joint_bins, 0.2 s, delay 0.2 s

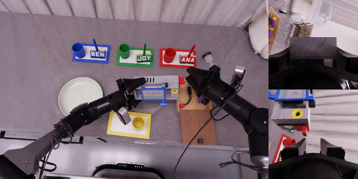R joints -9 81 -67 73 49 7, 400 -198 266, 71 62 -33, 28 18 94, 34. L joints -29 104 -59 44 -50 38, 373 -49 198, 47 -88 4, 26 18 95, 70. Camera 152 -26 762, 35 1 -94, 5 -100 1

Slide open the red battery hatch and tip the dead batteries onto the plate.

128 128 128 129 128 129 100 135 108 144 135 142 115 86
